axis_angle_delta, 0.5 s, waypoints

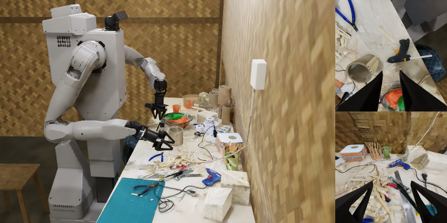R 449 -260 150, 93 -3 -37, -2 -100 4, 89. L 328 109 155, -7 -10 -99, -80 60 0, 39. Camera 582 -1752 883, -10 93 -34, 99 10 0

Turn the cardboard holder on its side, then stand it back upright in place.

right gripper: 8.9
left position: 8.6 -0.3 -1.5; rotation: -0.25 0.29 0.92 7.6; gripper: 4.0
